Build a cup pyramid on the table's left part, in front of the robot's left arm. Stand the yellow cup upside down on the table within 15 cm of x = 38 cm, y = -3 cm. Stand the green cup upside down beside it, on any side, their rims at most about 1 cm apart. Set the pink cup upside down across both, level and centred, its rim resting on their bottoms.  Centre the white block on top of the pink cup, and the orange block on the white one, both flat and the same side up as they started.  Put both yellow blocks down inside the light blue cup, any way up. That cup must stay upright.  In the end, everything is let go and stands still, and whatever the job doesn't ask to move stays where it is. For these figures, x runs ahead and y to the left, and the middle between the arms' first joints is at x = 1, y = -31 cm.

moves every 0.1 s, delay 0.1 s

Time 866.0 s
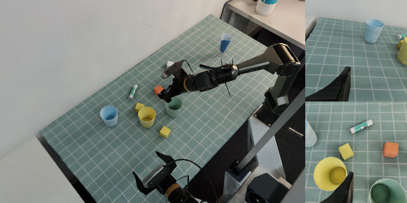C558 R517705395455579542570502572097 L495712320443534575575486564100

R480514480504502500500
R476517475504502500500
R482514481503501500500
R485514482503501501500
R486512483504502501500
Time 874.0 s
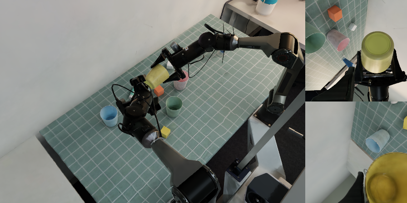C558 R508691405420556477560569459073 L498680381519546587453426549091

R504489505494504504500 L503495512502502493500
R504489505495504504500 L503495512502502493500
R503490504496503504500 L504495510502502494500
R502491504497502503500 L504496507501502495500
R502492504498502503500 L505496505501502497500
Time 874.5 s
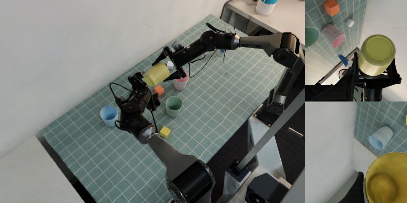C558 R508689406419553476557567454073 L498680384522543587448429548091

R502492503498502502500 L505496504501502498500
R502493503 L505497503
R502493502 L504497503
R502493503 L504497503
R502493503 L504497503
R502493502 L504497503
R502493503 L504497503
R502493502 L504497503
R502493502 L503498502
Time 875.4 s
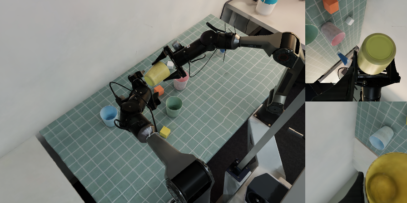C558 R508689406418553476557567453073 L498679385523542587447430548091

R502493502 L502499501
R502493502
R502493502
R501494502
R501496502
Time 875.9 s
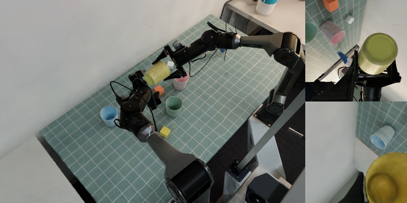C558 R509688406418552476556568452073 L499679385524542587447430548091

R500498501
R500499501
hold
L501503504501501499500
L501506509502502498500
L503511518502504498500
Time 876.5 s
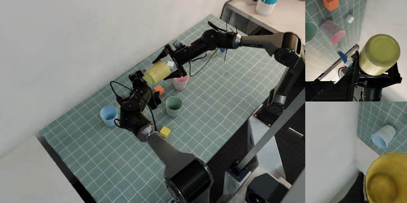C558 R509688406417551477556568452073 L499679386525541588447430548091

L505515525503505498500
L507515528502504499500
L507513528
L504508522
L500505516
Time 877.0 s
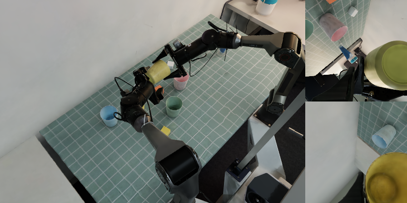C558 R509687406417551477555568451073 L503685396533539586447432551091

L497502510501498502500
L497501505
L497501503501498502494
L496500502501498501494
L496500501500498501488
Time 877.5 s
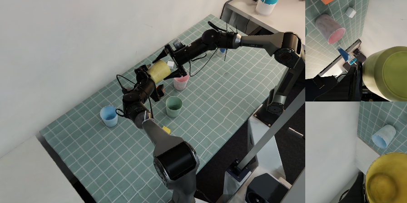C558 R509687406417551477555568451073 L504686399532538587447431550087

L496501500500499501488
L497501500500499501488
L497502500500499501488
L496501500500499501488
L497501500500499501488
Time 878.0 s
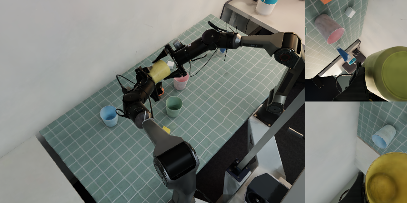C558 R509687406417551477555568451073 L504686399532538587447431549067

L497501500500499501488
L497501500500499501494
L496501500500499501494
R500500500501500500523 L496501500500499501494
R500500500501500500523 L497501500500499501504
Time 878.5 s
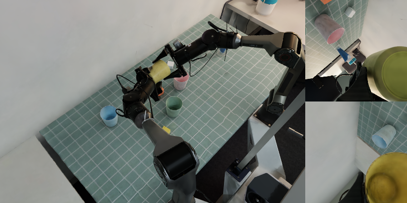C558 R509687406417551477555568451078 L504686399532538587447431549063

R500500500500500500514 L497501500
L497500499
L497500499
L497500499
L497500499
R505499501 L492500495
R510496503 L488500491
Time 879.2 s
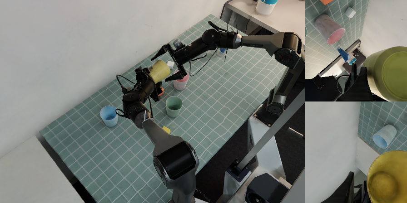C558 R509687406417551477555568451095 L504687399532538587448431550063

R521490505502499499500 L481502481498500504500
R529485505504497498500 L475503472496502507500
R533488501509495495500 L473506466493504513500
R533494498513493492500 L472507463491506518500
R522501498511494493500 L482503474493505514500
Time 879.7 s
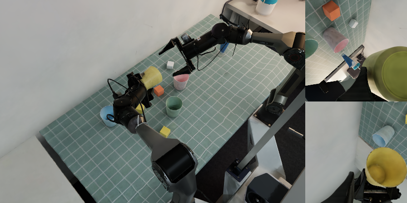C558 R518681408418552478556570456095 L495689392530545584454430554063

R519508494513493491500 L481503475493506516500
R517511490516493490500 L478505472492506518500
R518515486520491489500 L474508467490508521500
R516518482521490488500 L470510464489507523500
R514521482521490488500 L470511464488507524500
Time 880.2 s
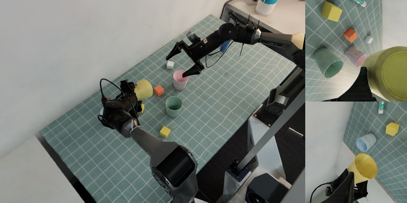C558 R525683405427566483568570477095 L485693381525561576475429565063

R512523482522491488500 L471512464488507524500
R510524484522491488500 L470513465488508524500
R508523485522491488500 L470513465488508524500
R506522487523491489500 L470514466489508524500
R505525487523491489500 L469514466489507524500
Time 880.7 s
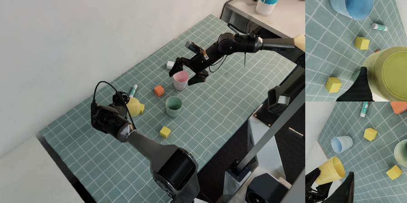C558 R529691397440579494579561506095 L474699367512578562505437578063

R505528487523491488500 L469517466488507524500
R504530488523491487500 L468519466488506524500
R503531489523492487500 L467520467488506525500
R503531490523492487500 L467521467489506525500
R502531492523492487500 L467521468489506525500
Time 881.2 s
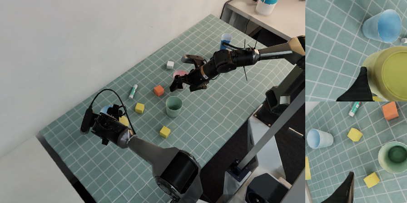C558 R531699390451586512584543533095 L463707355494587549531455584063

R501530493523491487500 L467522469488506525500
R500529495523491488500 L469521472489506524500
R499526497521492490500 L471519476490505522500
R499521499517494492500 L476514481492504519500
R499518501514495493500 L480512486494504516500
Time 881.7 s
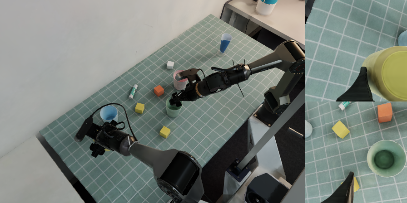C558 R531709387461587530583519553095 L452718344473589537549479585063

R500516503513496493500 L483511489495503513500
R500514503511497494500 L485511492496503511500
R500512503510497495500 L487510493496502509500
R499510502509498496500 L489509493497501508500
R499508502507498497500 L492507494497501507500
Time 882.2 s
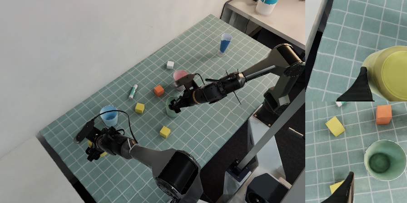C558 R531714387465585538581507559095 L447722341462586534555492583063

R499508503507498497500 L493507496498500506500
R499507503507498497500 L493508496498500506500
R499508503507498496500 L492508496498501506500
R500507502507498497500 L494507498499501505500
R499505502505499498500 L496504500500501503500
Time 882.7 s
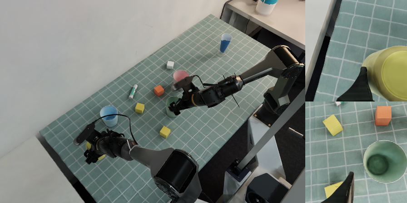C558 R530716387466584542580502560095 L445724339457585531556498583063

R499503502504499499500 L498502500
R500503502504499498500
R500503502503500498500
R500503502503500498500
R499503502503500499500
R499503501503499499500
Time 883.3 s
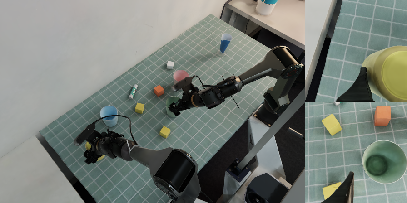C558 R531717387467584543579500561095 L444725339456584531557500582063

R499503501503499499500
R499503501503499499500
R499503501503499499500
R499503501503499499500
R499503501503499499500
R499503501503499499500
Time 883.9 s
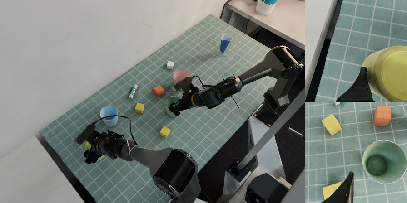C558 R531717387467584543579500561095 L444725339455584531557500582063

R499502501
hold
hold
hold
hold
hold
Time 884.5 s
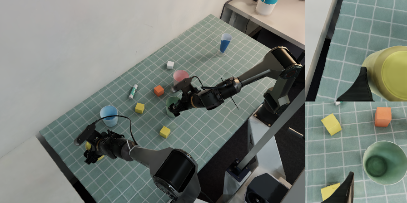C558 R530717387467583545579498562095 L444725339455584531557500582063

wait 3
R498505502 L499503499
R496510505 L498506499
R492521510 L497514498499500500500
R488531515 L496520497
R487535517 L495521497
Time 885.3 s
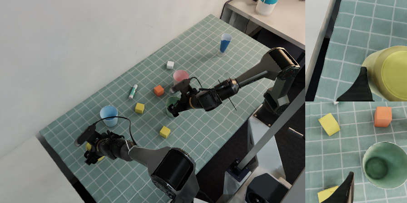C558 R529721389468583546579497562095 L444728339455584531558500582063

R487533517 L496519497499499500500
R491524513 L496514498
R494516509 L497510499
R497509505499500500494 L498505500501499501524
R499505503499500500494 L499502499501499500524
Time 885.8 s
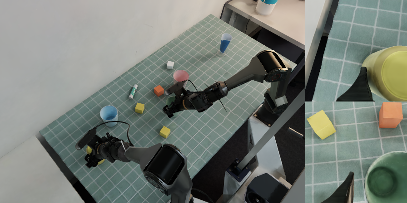C558 R525731394467583546579497562094 L443735339455584530558502582067

R500503502499500500488 L500502499500499500514
R499501502499500501488 L500501499
R499501501499500501488 L500501498
R500502501499500500488
R500502502499500500488
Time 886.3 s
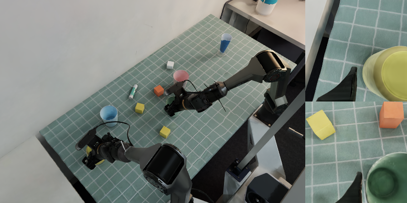C558 R525732394467583545579497562075 L443735338454584530557502582085

R500501502499500500488
R500502501499500500494
R500502501499500500494
R500496502499500500494 L502495498
R500490502499500500504 L505489497
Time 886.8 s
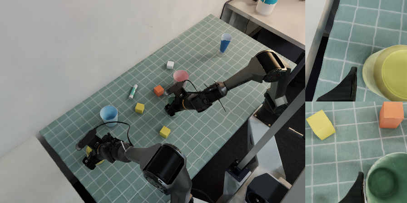C558 R525732394467583545579497562073 L443735338455584530557502582085

R500480502496501502500 L510476494501500499500
R500470501493503503500 L515463491501499498500
R498466502487505507500 L520457492503498493500
R498466502483507508500 L523455495506496489500
R497470502479507510500 L525457505509495484500
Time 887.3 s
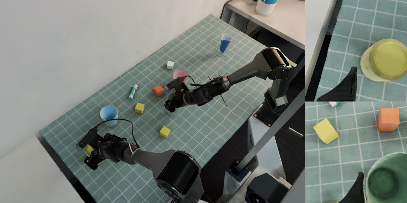C558 R525725395467585540580503559073 L448725336457585531555498583085

R494472501477507511500 L527459512511494481500
R491473501477507512500 L528463518512493480500
R490472501477507513500 L530466521513493479500
R489471502477507513500 L531468525513492479500
R488471502477506514500 L532469527513492479500
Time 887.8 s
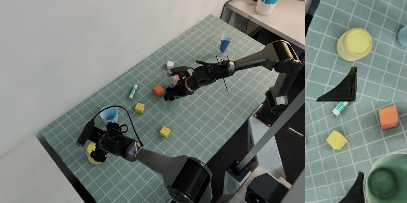C558 R524717396461590519586527544073 L457712341476589539543473586085

R486470503477506514500 L532469529514492479500
R486470503478507514500 L533470531514493478500
R485468505478507515500 L533470532514493478500
R485468506478508515500 L533471533513493478500
R484467507478508515500 L533473533513493478500
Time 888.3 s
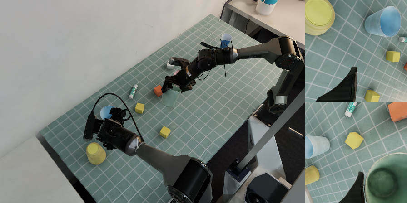C558 R521710398451587497584548523073 L469702352495585553519449584085

R484467507478508515500 L533475533513494478500
R484467508479508515500 L533476533513494478500
R485467508479508515500 L533476534513494478500
R486468508479508514500 L533475534513494478500
R487469508478508514500 L533474534514494478500
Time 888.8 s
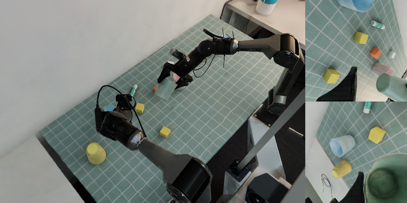C558 R516702401437575479577564496073 L480694364511573567492433574085

R487469509478508513500 L532474534514494478500
R488471509479508513500 L530475533513494479500
R491479507485506509500 L522483523509496485500
R492482506487506508500 L519487519508496487500
R493484506488505507500 L517488517507496488500
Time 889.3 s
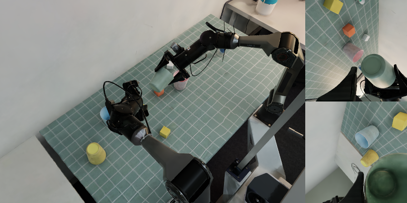C558 R512694403425559469566569472073 L490685376521558579468428562085

R494485506489505507500 L517488517507497488500
R495487506490504506500 L516488515506498490500
R497490505493503505500 L512491509504499493500
R498493504494503504500 L511493508503499494500
R498494504495503503500 L510494507503499495500
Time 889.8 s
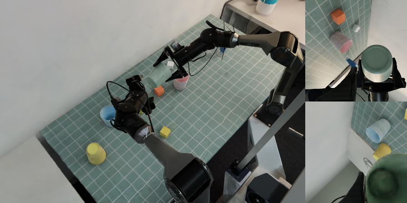C558 R510689405420549466560570460073 L495682382523549584455429554085

R498494504494503503500 L511493507504500495500
R498493504494503503500 L510492507504500495500
R498493505495503503500 L511491507504500495500
R498493504495503503500 L511491507504500495500
R499495504496502503500 L509493505503500496500
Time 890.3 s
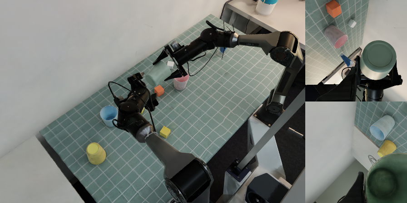C558 R509688405418546466557569455073 L497680384524544586449430550085

R499496504497502502500 L507495503502501497500
R500497504498501502500 L506496502
R500497503 L506496501
R500497503 L506497501
R500497503 L506497501
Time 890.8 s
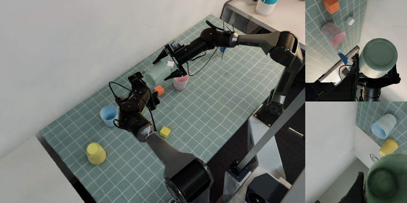C558 R509687405417544465556568454073 L498680385524543587447430549085

R500497503 L506497501
R500497503 L506497501
R500497503 L506497501
R500497503 L505497500
R500498502 L503498500
L502498500
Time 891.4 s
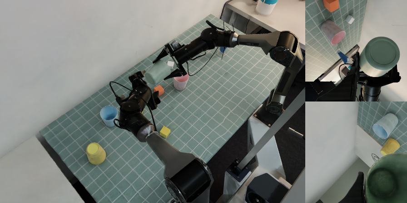C558 R509687406417543465555568453073 L499679385524542587447430548085

L502498500
L501498500
L501498500
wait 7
L502502504501501499500
L502504509502502498500
L504510519503504498500
L506515527503504498500
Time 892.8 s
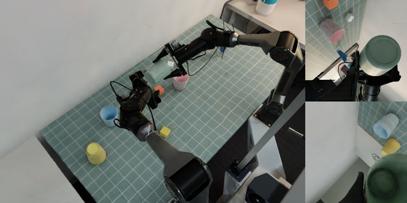C558 R509687406417543465555568452073 L500680387526540588446431548085

L507515530503503499500
L505512530
L501508523
L500505517
L498502510
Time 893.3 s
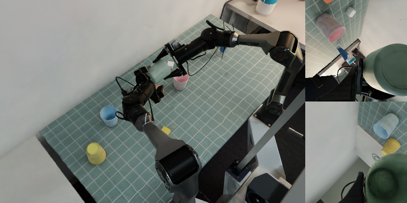C558 R509687406417543465555568452073 L504685397531538587446431549085

L498501506
L496500504501499501494
L496501503501499501494
L496501502500499502488
L496501502500500502488
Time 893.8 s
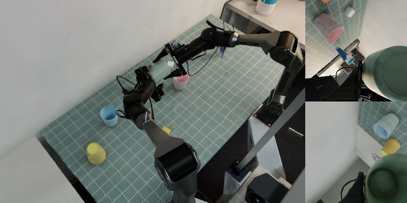C558 R509687406417543465555568452073 L504686399531537587446431549078

L496501502500499502488
L497501502500499502488
L497502501500499501488
L496502501500499501488
L496502501500499502494
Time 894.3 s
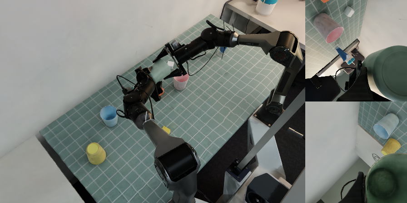C558 R509687406416543466555568452073 L504686399531537587446431548062

L496501501500499502494
R500500500500500500524 L496501501500499501494
R500500500500500500524 L496502501500499501504
R500500499500500500514 L496502501
L496501501
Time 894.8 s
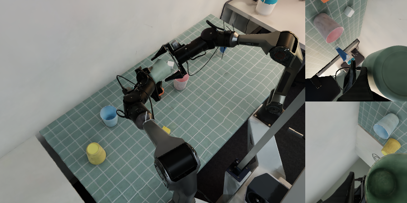C558 R509687406416543466555568452095 L504686399531537587446431548062

L496501501
L497502501
L496502501
R505498502 L492502497
R510495504 L488502492
R520490508501500499500 L480504482498501505500
R528487512503500497500 L474506473496502508500
R531490514508499494500 L474508465493505514500
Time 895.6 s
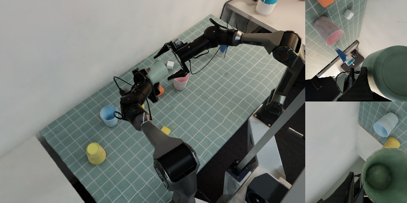C558 R512684407416543466555569452096 L500686396530538587447431549062

R532495513513498490500 L475508460491506518500
R528503512517498487500 L478509459489508521500
R525506512519498486500 L478509459489508523500
R522511513520498486500 L479510459489508524500
R520514513521497486500 L480511459489508524500
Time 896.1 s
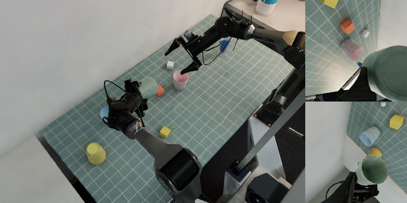C558 R524684412425560472566567466096 L491691381527556578468429562062

R518517512521497486500 L480512459489508524500
R516518511522497487500 L481514458488508524500
R513519510522497487500 L482517457488507524500
R512519511522498487500 L483519456487507523500
R510521512522498487500 L482520457487507523500
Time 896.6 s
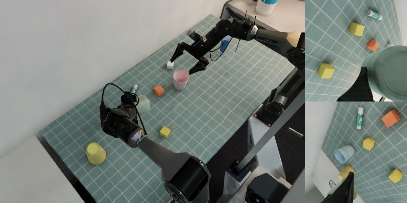C558 R532691414441579486580558489096 L483696365515574566499433575062

R509522513522498487500 L481520457487507523500
R508523513522498487500 L480520458488507524500
R507524513522498487500 L479520459489507525500
R506526513522498487500 L478521460489507525500
R505528513522498487500 L478521461488507525500
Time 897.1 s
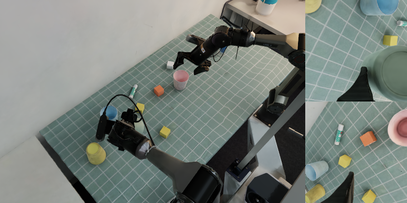C558 R537700417457590508590542508096 L478704349498585552525450583062

R503528513522498487500 L478522462488506525500
R502527513522498487500 L477523462488506525500
R500526513522497487500 L477524465489506525500
R500524512520497488500 L478522470490506523500
R500519510516498490500 L482516478492505519500
